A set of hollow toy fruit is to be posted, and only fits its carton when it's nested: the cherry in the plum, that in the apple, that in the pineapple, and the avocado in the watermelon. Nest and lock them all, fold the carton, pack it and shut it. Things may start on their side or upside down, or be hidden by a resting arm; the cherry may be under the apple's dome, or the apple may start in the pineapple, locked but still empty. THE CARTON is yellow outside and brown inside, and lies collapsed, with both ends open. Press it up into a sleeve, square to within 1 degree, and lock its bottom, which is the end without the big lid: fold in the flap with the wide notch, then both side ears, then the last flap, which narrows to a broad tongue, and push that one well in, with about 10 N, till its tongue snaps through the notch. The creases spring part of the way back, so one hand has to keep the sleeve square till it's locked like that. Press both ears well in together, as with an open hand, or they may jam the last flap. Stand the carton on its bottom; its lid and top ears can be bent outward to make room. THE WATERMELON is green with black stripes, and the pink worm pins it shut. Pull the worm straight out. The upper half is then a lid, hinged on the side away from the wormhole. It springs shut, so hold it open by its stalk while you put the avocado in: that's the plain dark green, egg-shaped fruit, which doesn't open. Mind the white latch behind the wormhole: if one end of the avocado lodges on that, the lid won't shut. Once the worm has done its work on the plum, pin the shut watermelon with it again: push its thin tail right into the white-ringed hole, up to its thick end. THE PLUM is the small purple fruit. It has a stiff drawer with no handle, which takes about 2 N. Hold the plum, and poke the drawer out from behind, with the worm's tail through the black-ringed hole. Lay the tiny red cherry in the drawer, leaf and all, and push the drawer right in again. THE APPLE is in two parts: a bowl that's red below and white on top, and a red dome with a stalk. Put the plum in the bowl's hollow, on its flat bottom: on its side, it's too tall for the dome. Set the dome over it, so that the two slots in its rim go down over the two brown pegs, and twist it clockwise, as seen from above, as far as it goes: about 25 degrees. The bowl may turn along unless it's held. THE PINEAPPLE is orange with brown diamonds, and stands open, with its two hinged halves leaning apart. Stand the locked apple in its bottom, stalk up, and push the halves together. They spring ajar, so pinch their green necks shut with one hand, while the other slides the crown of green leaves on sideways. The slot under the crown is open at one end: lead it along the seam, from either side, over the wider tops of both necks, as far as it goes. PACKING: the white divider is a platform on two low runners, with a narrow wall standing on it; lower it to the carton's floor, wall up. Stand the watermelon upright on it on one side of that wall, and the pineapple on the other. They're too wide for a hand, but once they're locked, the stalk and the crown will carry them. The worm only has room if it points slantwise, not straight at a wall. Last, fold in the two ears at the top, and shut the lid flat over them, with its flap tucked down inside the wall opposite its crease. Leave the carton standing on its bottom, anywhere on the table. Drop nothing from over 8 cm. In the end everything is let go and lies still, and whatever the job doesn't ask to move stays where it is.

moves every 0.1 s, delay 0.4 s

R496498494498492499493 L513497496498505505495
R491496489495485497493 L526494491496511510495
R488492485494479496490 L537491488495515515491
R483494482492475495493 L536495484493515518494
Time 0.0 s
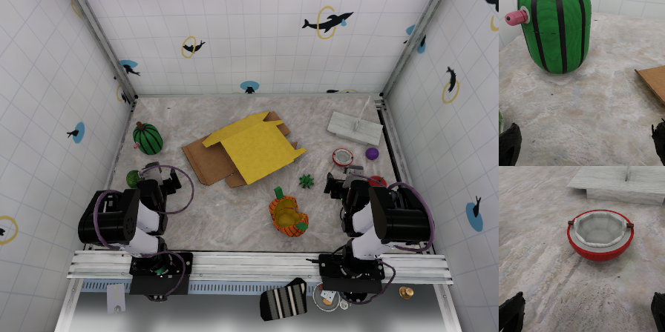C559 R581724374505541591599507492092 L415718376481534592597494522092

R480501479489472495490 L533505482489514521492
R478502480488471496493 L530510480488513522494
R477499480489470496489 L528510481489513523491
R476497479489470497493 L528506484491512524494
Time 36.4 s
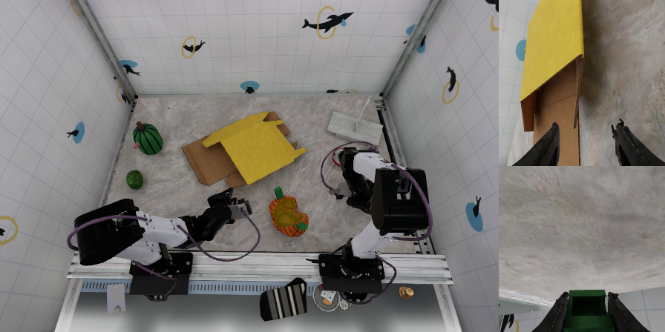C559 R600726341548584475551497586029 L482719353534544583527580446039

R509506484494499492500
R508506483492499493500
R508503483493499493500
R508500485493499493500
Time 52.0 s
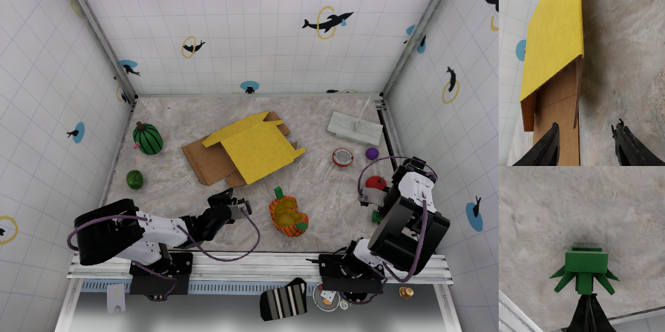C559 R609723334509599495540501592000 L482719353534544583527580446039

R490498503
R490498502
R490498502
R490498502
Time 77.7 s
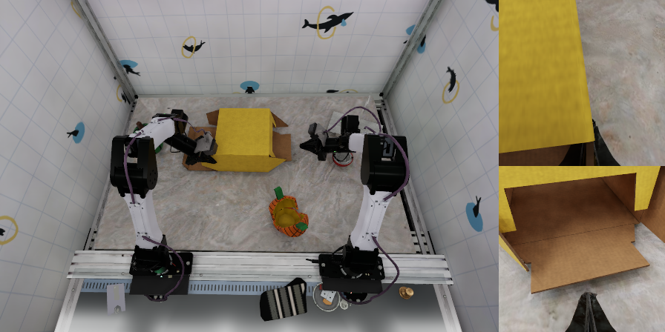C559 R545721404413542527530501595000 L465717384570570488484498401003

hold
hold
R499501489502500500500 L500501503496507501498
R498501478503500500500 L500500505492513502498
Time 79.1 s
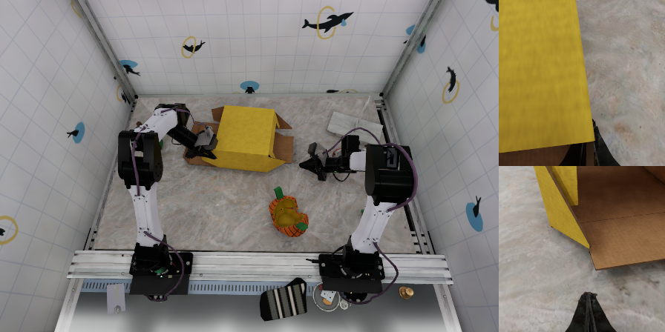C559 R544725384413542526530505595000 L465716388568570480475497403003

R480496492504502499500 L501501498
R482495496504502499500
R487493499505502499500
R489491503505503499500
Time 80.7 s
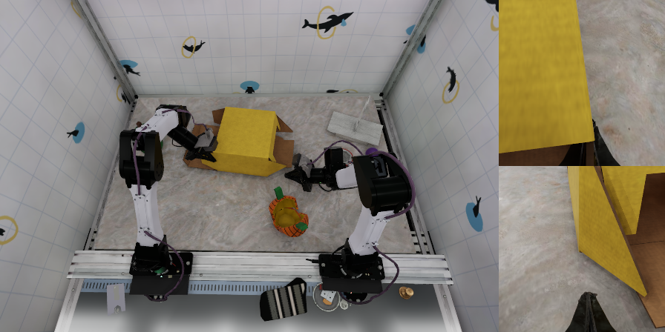C559 R530726375413542525529504596000 L465717386568570476474492404003

R499498500
R499498499
R500497499
R500496501
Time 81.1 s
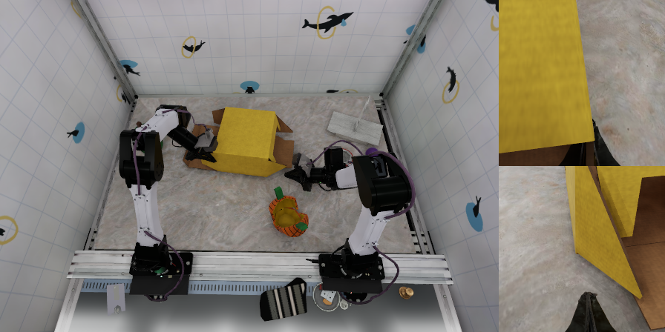C559 R529726375413542526529503596000 L465717386567570475474491404003

R500495501
R500496501
R500498500
hold
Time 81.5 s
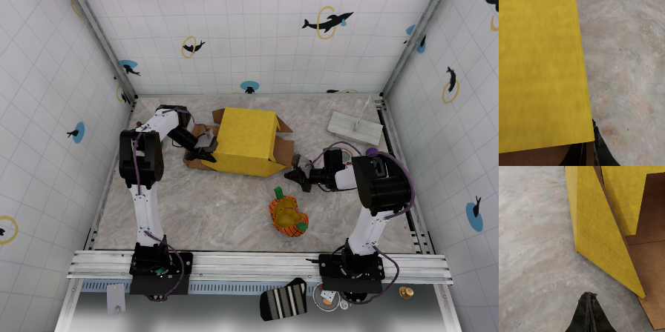C559 R529727375413542526530503595000 L465717386567570475474491404003

hold
hold
R497501505
R495502510
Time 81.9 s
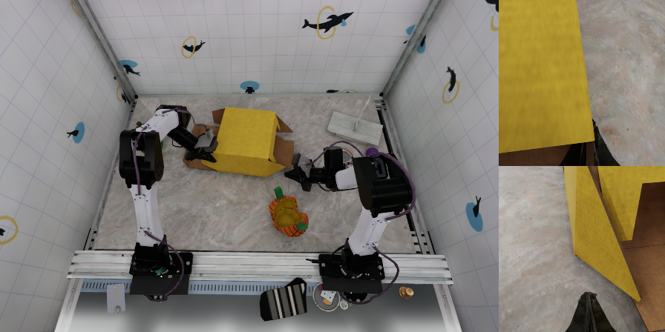C559 R529725375413542527530501595000 L465717386567570475474491404003

R492504515
R491505520
R491507522
R492508521498501500500
R492506520
R493506520
R495506515
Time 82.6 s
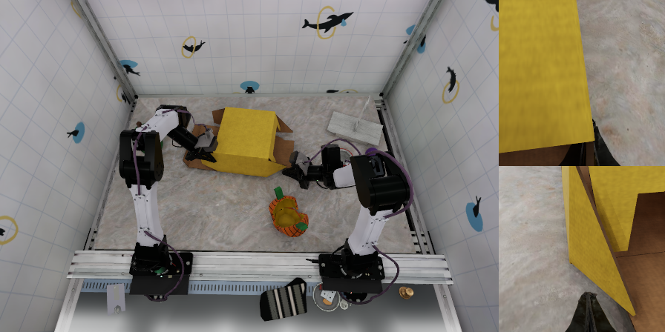C559 R527725378413541527529500596000 L465717386568570475474491404003

R495506514
R494506513
R493506514
R491506514
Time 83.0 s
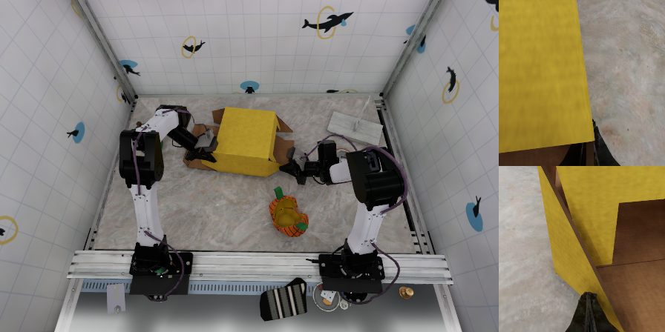C559 R525725382413541527530501595000 L465717386568569476474491404003

R490505514
R490505514500499499500 L501499498
R492504513 L501499497
R494504511 L502499497
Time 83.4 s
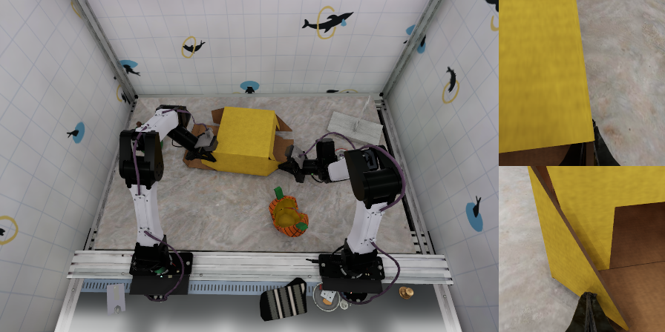C559 R524726384413541527530502595000 L465717386568570476476491403003

R496504509 L502499497
R496504508 L501499497
R496504508 L501499497
R496504508 L501499498
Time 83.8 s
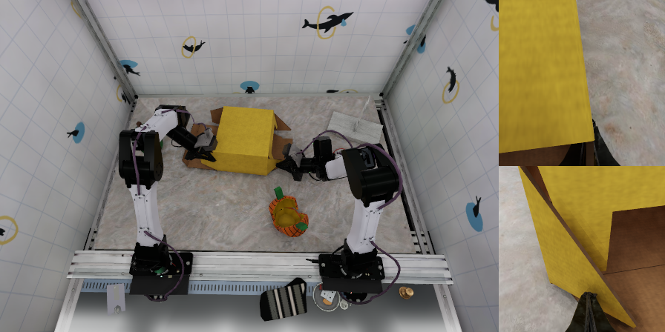C559 R522726386413542526530502595000 L464717387568570477476491403003

R498504507 L501499498
R500504504 L501499498
R501503502 L501499498
R502502501 L501499498
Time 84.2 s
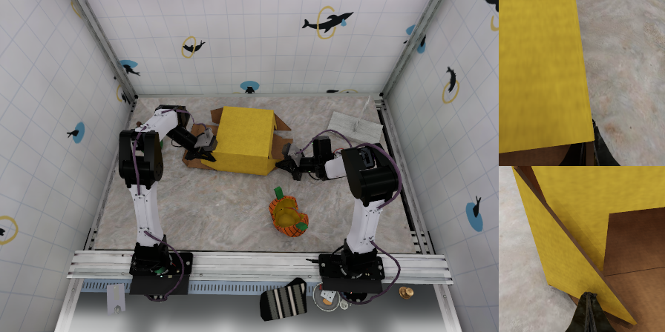C559 R521726386413542526529502596000 L464717386568570477476491403003

R501501501 L501499498
R501501501 L501499498
R501501501 L501499498
L501499499
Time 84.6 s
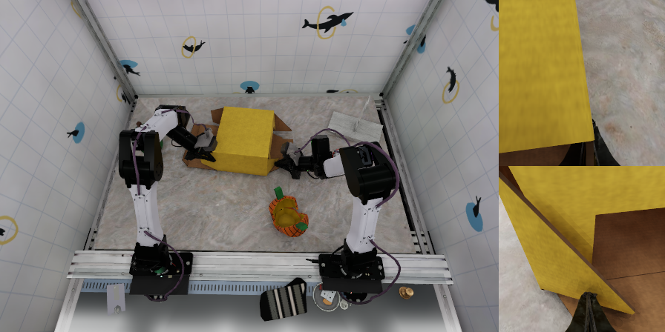C559 R521727388413542525529502596000 L464717386568570477475492404003

hold
hold
hold
hold
R495500505500501500500
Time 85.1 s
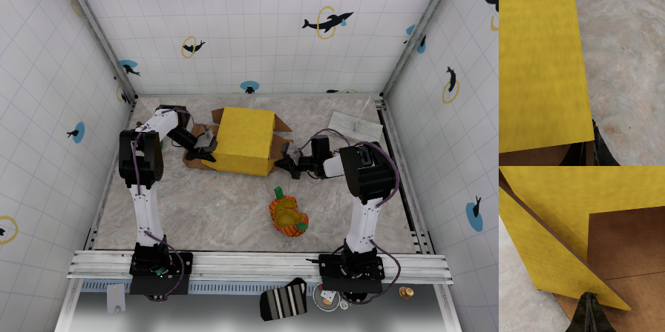C559 R521727388413542526529502596000 L465717386568570476474492404003

R490500509
R484499510
R480498508
R477498501500499501500
R476499495500497501500
R488497494500497502500
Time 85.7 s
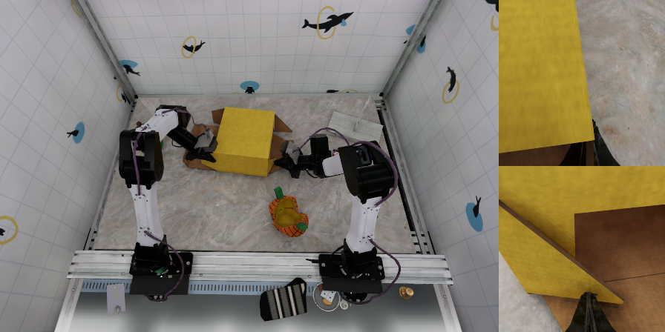C559 R520727390414543527530502595000 L465717386568570476474492404003

R499496495499497502500 L500500502
R509494496499497502500 L500500503
R514493496499497502500 L500500503
R517493492498495502500 L500501509504500500498
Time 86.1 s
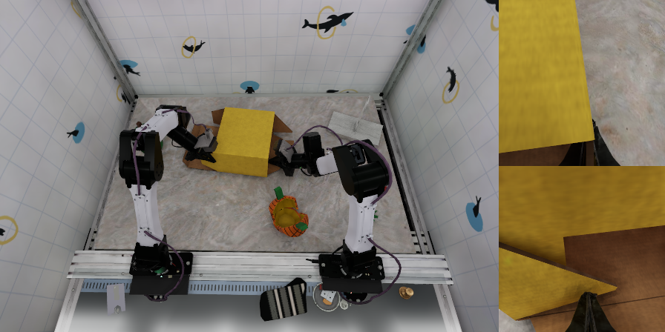C559 R515728391414544526530501595000 L465717385568569475474491404003

R518492487497493503500 L499503516508499500498
R524488490497493503500 L497502507509499500498
R530484495498494504500 L496501499509499500498
R536480501498495504500 L496500498508499500498
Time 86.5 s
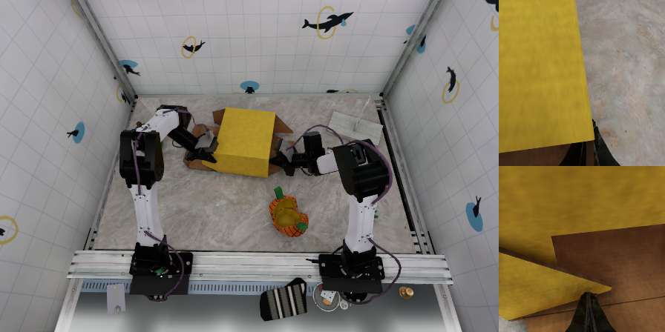C559 R517728392415545526530502595000 L465717385568569474473491404003

R538478503499496504500 L495497501508499501498
R532479508498496504500 L495498507508499501498
R526482512497496505500 L495498507508499501498
R515487507497495505500 L495497507508499501498
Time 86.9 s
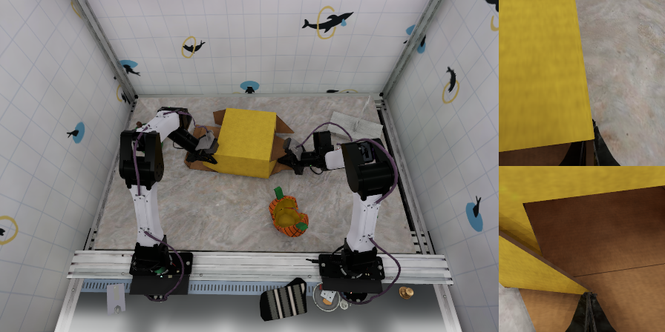C559 R526728393415546525530504595000 L466718384568569475473492404003

R512496508494495505500 L495497508508499501498
R511502510492495505500 L495497508507499501498
R509501508492496505500 L496498508506500501498
R511498512494497505500 L497499506504500501498
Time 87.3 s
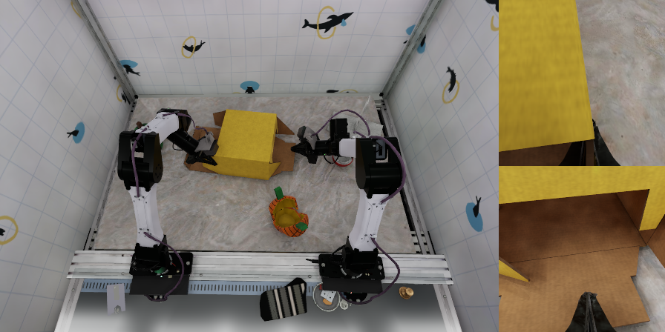C559 R538721403415545528531499595000 L466718383569568476473493404003

R511497514494498506500 L497500504
R509497516495498506500 L497501502
R508499517495498506500 L497501502
R506500518495498506500 L497500501
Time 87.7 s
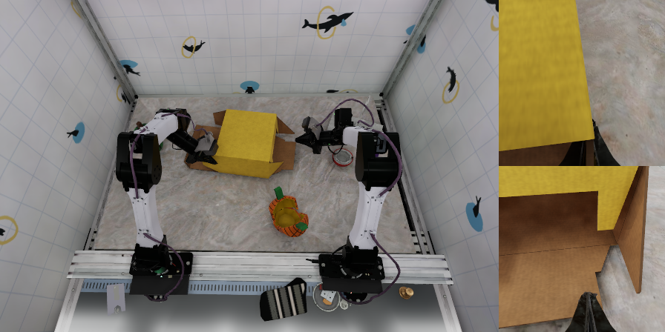C559 R542721412415546527530499595000 L466717384569569479473497404003

R502503518494497506500 L497500500
R500505516494498506500 L497500500
R497507514494498506500 L498500500
R495507514494498506500
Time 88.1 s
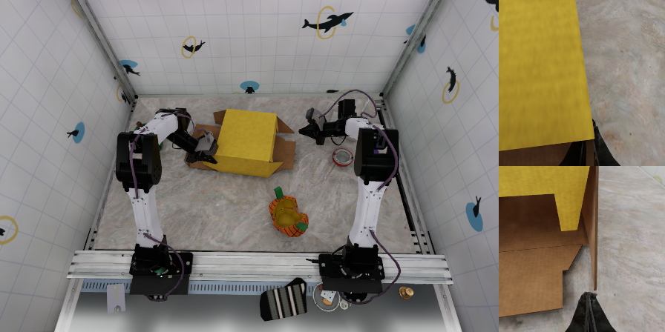C559 R546720422416545529531498595000 L466717384569570480473499404003

R491507515496498506500
R488507514497498506500
R484508505496499506500
R478508497495498505500
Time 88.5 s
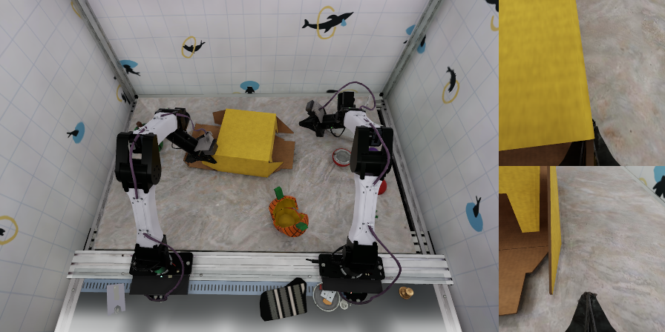C559 R547721432416545529531496595000 L465717384569570480473499404003

R475508493495498505500
R476510491496498504500
R482512490495499504500
R487512490495499503500
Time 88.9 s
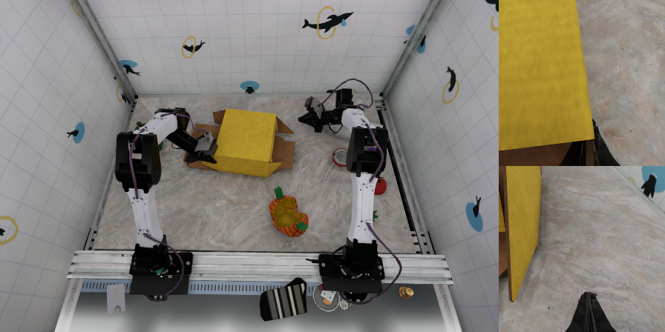C559 R547723439415544531532495595000 L465717384568570480473499404003

R490508491496499503500
R490508490496499503500
R489510488495498502500
R488509487495498502500
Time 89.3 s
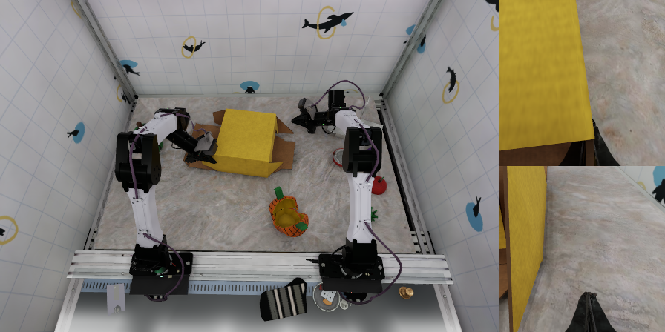C559 R540725438414543529530497595000 L465717384568570480473499404003

R489507489496498502500
R492506489496499502500
R495505490496499502500
R496503491496499502500
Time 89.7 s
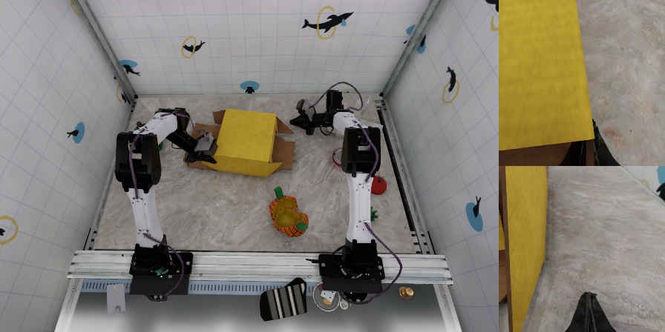C559 R539726438414542528530498595000 L465717384568570480473499404003

R496501492497499502500
R496501492497499502500
R496501493497499502500
R496497495
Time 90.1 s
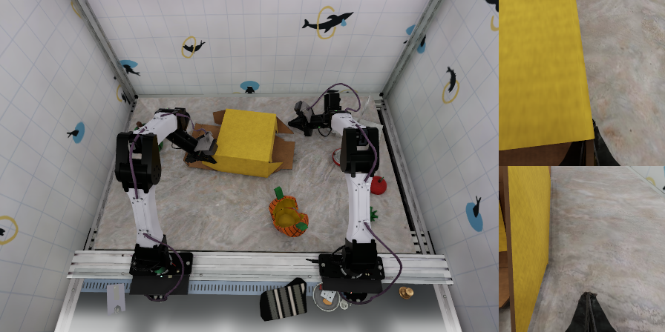C559 R537727437414543528530499595000 L465717384568570480473499404003

R497494498
R498494498
R499493499
R499493499
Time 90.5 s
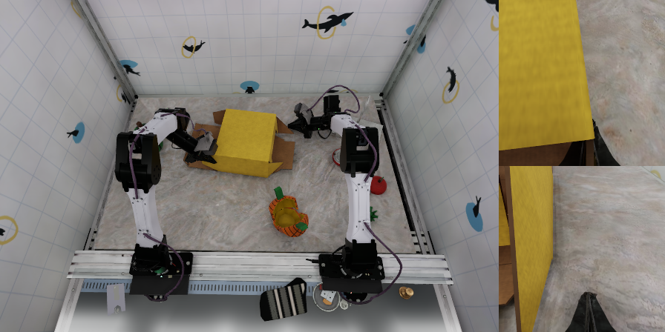C559 R537729435414544526530502595000 L465717384568570480473499404003

R499493500
R500494500
R500494501
R500495501
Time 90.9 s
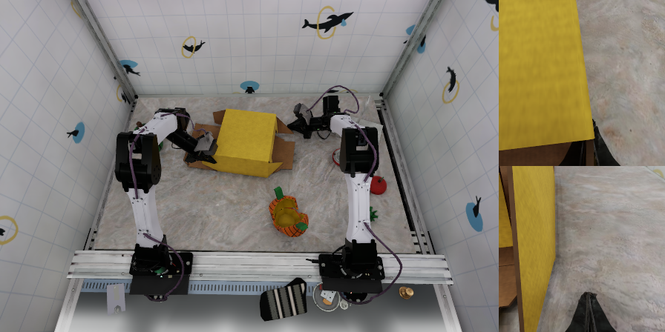C559 R536729435414543526530503595000 L465717384568570480473499404003

R501495501
R501496501
R501498501
hold
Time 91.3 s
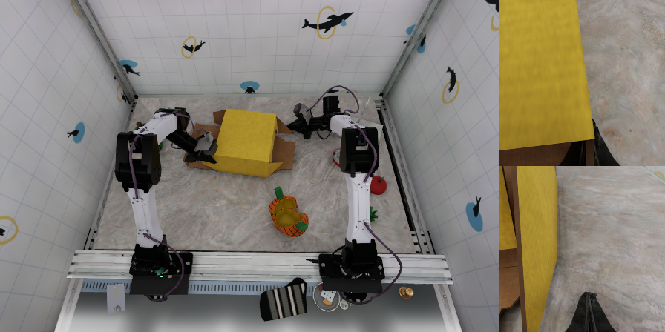C559 R536729435413542525529503596000 L465717384568570480473499404003

hold
hold
R499499497502501500500
R497497493504502500500
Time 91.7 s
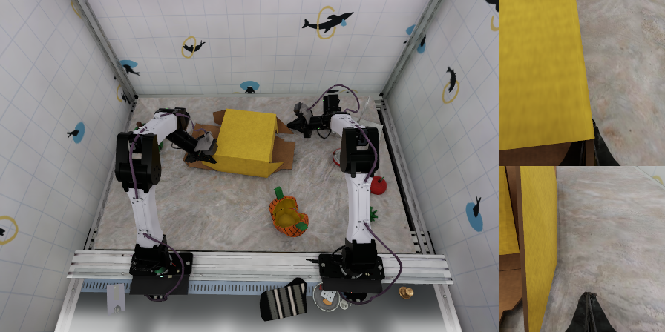C559 R536728435413542526529502596000 L465717384568570480473499404003

R495497487503502500500
R493495486504502500500
R492495487504502500500
R491498486503502499500
R491500488502502499500
R489501488501503498500
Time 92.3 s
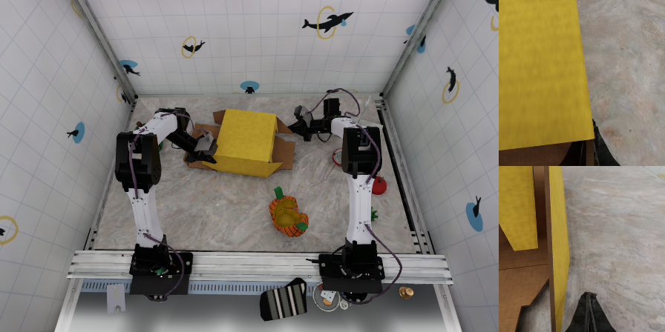C559 R536728430413541526530503595000 L465717384568570480473499404003

R487502489501503498500
R484502489500503498500
R482502492
R481503493
